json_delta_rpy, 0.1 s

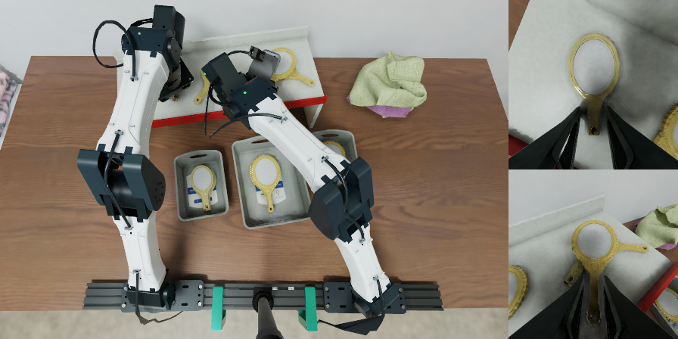R 513 -1 191, 74 -37 -57, -44 -90 1, 28. L 503 249 175, 30 23 -93, 60 -80 -1, 36. Camera 65 34 792, 34 -1 -94, 1 -100 1

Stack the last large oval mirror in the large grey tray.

{"right": {"rotation": {"roll": 0.0, "pitch": 0.0, "yaw": -0.3}, "grip": 0.00}, "left": {"position": {"x": 0.0, "y": 0.7, "z": 0.4}, "rotation": {"roll": 0.1, "pitch": 0.1, "yaw": 0.1}, "grip": 0.00}}
